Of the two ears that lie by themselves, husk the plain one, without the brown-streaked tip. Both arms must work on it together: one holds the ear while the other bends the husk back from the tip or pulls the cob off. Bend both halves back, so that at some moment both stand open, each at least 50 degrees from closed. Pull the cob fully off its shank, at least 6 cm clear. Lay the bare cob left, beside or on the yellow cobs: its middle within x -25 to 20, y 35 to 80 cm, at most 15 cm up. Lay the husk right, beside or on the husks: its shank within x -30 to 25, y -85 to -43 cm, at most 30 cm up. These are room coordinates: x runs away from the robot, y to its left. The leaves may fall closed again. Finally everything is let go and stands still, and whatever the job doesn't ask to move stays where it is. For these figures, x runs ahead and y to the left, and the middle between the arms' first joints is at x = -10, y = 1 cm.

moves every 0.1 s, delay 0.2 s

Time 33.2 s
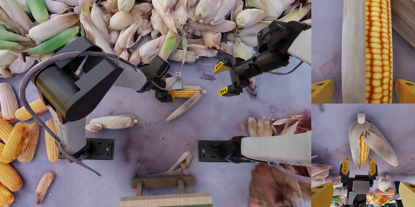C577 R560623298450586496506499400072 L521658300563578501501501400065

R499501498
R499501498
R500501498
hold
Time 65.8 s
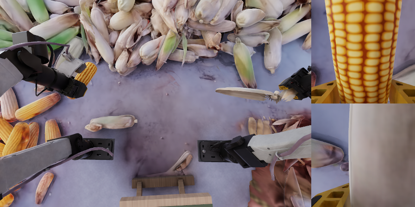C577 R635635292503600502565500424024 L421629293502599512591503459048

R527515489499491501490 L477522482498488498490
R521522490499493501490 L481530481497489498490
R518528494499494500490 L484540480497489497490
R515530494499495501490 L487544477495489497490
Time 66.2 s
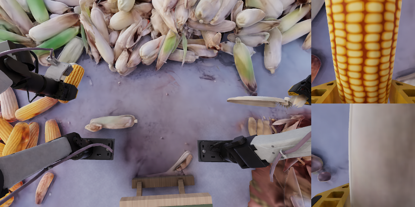C577 R645639288502600501570499428024 L411632291500599515597504475048

R509532494499497501490 L494546478494493496490
R505530496 L500544482495496496490
R500527497 L504541484495498496490
R493526495498499503490 L507536483494499496490
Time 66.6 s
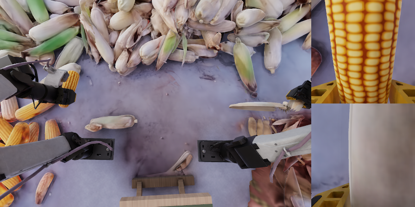C577 R652649287504600502572499431024 L404642289498599516599505486048

R491523494498499504490 L507530484495499497490
R489521493498499504490 L507527485495499497490
R489520492498500504490 L508524485495499497490
R488519492497500504490 L509523485495500497490
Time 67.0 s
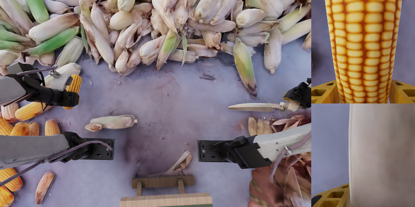C577 R654655288505600503573498431024 L403650288498599516599504488048

R487518492497500504490 L509521484495500497490
R487515493498500504490 L509518485496500497490
R487514493498500504490 L509517485496500497490
R487515493498500504490 L508518485496500497490
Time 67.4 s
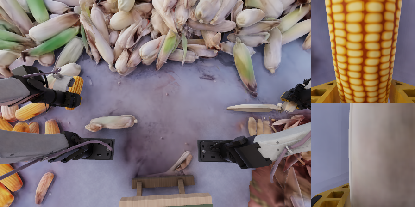C577 R654659287505600503573498431024 L403654288498599515599504488048

R487516493498500504490 L509519485495500497490
R487514493497500504490 L510517484495500497490
R487511493497500504490 L510514484495500497490
R487510493498500504490 L509512485496500497490
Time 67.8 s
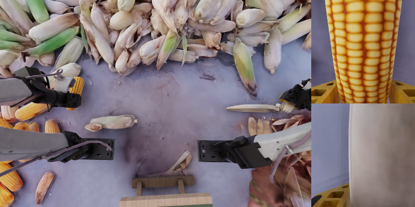C577 R654660287505600503573498431024 L403656288498599516599504488048

R487510493498500504490 L509511485496500497490
R487510493498500504490 L509511485496500497490
R487510493497500504490 L509511485496500497490
R488509494498500504490 L508509488496500497490
R488509495498500504490 L504505494
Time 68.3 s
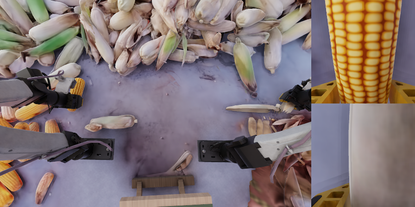C577 R654661287505600503573498431024 L403657288498599515599504488048

R488509495498499504490 L502502498
R488509495498500503490 L502502498
R488509495498500503490 L502502498
R488509494498500504490 L502502498
R488509495498499504490 L502502498
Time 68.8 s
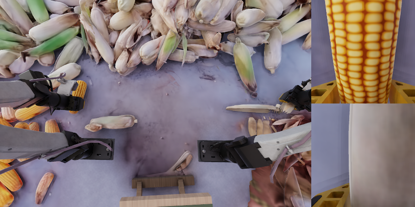C577 R654661287505600503572499431024 L405659285500599512599501489048

R488509495497499503490 L502502498
R493505497499500502535 L501501498500500500525
R497502499500500500535 L501501499500500500525
R499499500500500499525 L501498499500500500521
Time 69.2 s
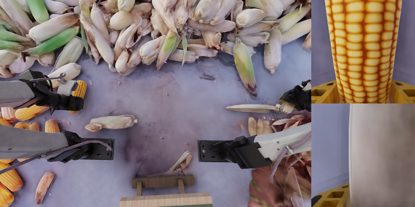C577 R654661287504600503572499431028 L405659285500599512599501489049

R504491502 L499494501
R504476502 L499479501
R504461502 L498464502
R507439504501500497500 L492443510504500504500
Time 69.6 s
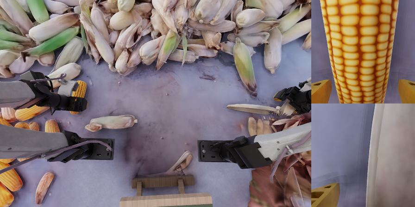C577 R652662286503600503572500431058 L406659284502599511599499489071

R516419509504500493500 L487431518507500505500
R522431513506500490500 L486448519507500506500
R521432514506500489500 L488450516507500506500
R512433509504500493500 L493447508503500504500
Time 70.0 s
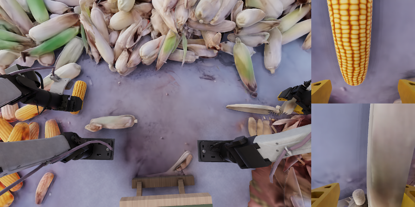C577 R650651284497600500572502431058 L407644282504600508599497489071

R511445508503500494500 L492455510505500504500
R516457510505500491500 L488470514507500506500
R513471508504500492500 L492485508504500504500
R508478505503500494500 L494488505503500503500
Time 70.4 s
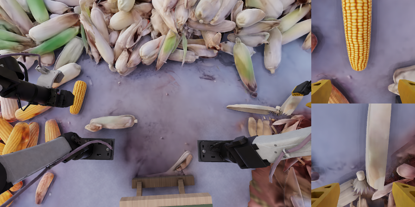C577 R651638285499600501572501431058 L406632284503599510599498488071

R508478505503500494500 L494488505503500503500
R507478505503500495500 L494489505503500503500
R507480505503500495500 L494490505503499503500
R506485504502500496500 L496493504502499502500
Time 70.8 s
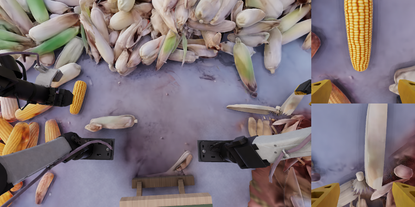C577 R652636286501600502572501431058 L406631284502599511599499488071

R503493502 L498496501
hold
hold
hold
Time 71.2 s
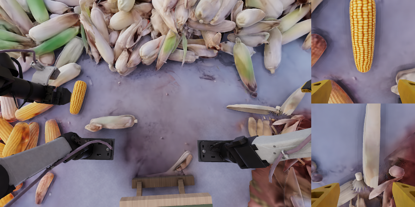C577 R654631287505600504572499431058 L405629285501599513599501488071

hold
hold
hold
hold
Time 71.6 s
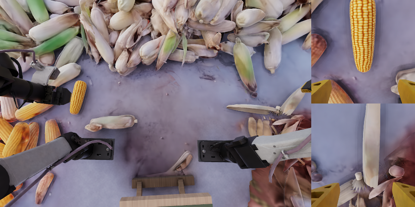C577 R654631286505600504572499431058 L405629285501599513599501488071

hold
hold
hold
hold
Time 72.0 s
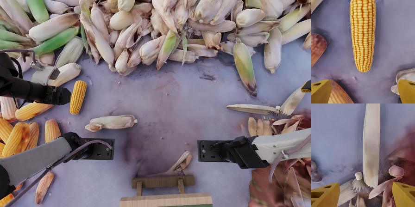C577 R654631286505600504572499431058 L405629285501599513599501488071

hold
hold
hold
hold
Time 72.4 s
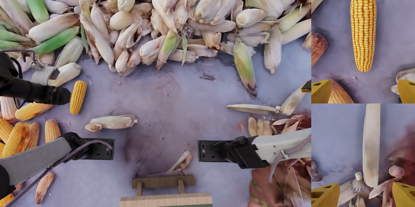C577 R654631287505600504572499431058 L405629285500599513599501488071

done
